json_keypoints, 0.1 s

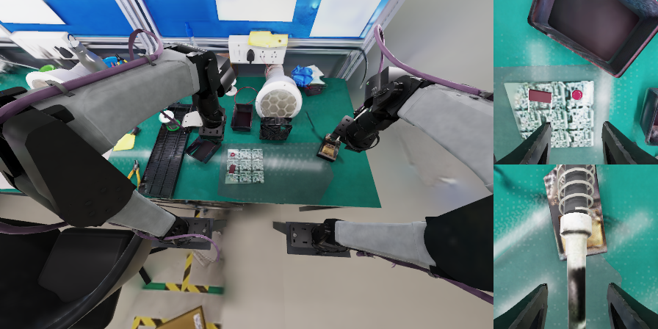R 310 -311 129, 16 -11 -98, -58 -81 0, 45. L 306 123 147, -2 6 -100, 100 -1 -2, 37. Camera 52 0 563, 35 3 -94, 4 -100 -2
{"right": {"points": [290.7, -297.8, 246.5, 328.7, -285.1, 128.8, 290.9, -337.7, 128.8]}, "left": {"points": [308.1, 116.1, 266.5, 334.6, 122.5, 146.1, 277.1, 123.1, 147.3]}}

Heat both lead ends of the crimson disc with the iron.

{"right": {"points": [284.6, -293.1, 290.9, 321.8, -280.3, 172.9, 283.6, -333.3, 173.2]}, "left": {"points": [307.9, 116.0, 266.6, 334.7, 122.4, 146.2, 276.8, 123.0, 147.3]}}
